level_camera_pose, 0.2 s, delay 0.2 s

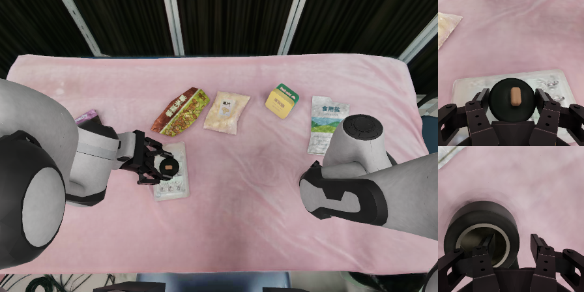R 317 809 189, 14 98 -14, 70 -20 -68, 45. L -149 829 264, 71 71 1, 1 0 -100, 56. Camera 862, 1 93 37, 100 -1 0
R579702297514598486570480432045 L463707316571571501501500400056

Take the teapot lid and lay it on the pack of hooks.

R579702298515598486570480432045 L463707317571571501501500400016
